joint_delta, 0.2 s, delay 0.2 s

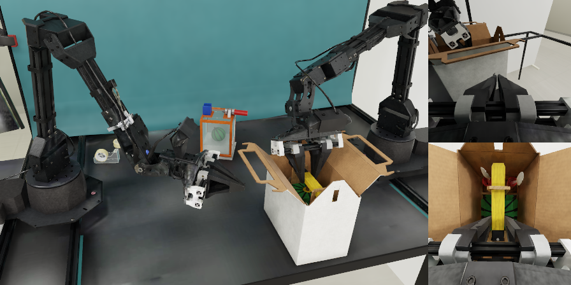R joints 17 10 12 26 64 -85, -199 -94 150, -41 0 -91, -2 100 1, 21. L joints -29 9 54 -2 -56 1, -212 71 166, -45 -88 -12, -89 46 0, 0. Camera -811 277 627, 84 -21 -49, -24 -97 0

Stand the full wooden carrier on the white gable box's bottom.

R499508501503501498479
